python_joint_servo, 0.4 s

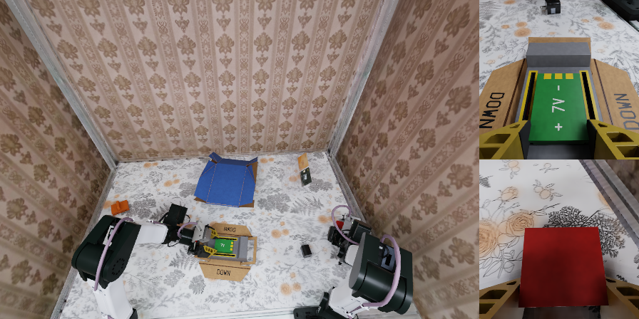R joints -33 88 18 25 -7 -7, 274 -464 16, 64 -29 -71, -40 -91 1, 54. L joints -21 110 46 -2 63 63, 257 48 48, -15 -90 -42, -99 16 0, 46. Camera -89 -35 896, 67 -4 -74, -7 -100 -1
right.servo_j([-0.577, 1.531, 0.310, 0.433, -0.115, -0.114])
right.gripper.move(0.054)
left.servo_j([-0.374, 1.920, 0.802, -0.029, 1.092, 1.101])
left.gripper.move(0.046)

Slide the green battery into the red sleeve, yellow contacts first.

right.servo_j([-0.580, 1.362, 0.364, 0.204, -0.129, -0.123])
right.gripper.move(0.012)
left.servo_j([-0.374, 1.908, 0.808, -0.049, 1.092, 1.105])
left.gripper.move(0.001)
